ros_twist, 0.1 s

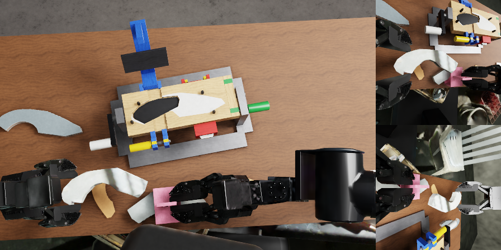R 195 22 300, -4 82 -57, 100 4 0, 7. L 232 223 322, 8 -50 -86, -100 -8 -5, 53. Camera 163 0 1266, 20 -1 -98, -6 -100 0

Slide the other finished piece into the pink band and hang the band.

right_twist: {linear: {x: 0.000, y: 0.000, z: 0.000}, angular: {x: 0.00, y: 0.00, z: 0.00}}
right_gripper: {position: 0.004}
left_twist: {linear: {x: -0.112, y: 0.012, z: -0.093}, angular: {x: -0.02, y: 0.11, z: -0.05}}
left_gripper: {position: 0.040}
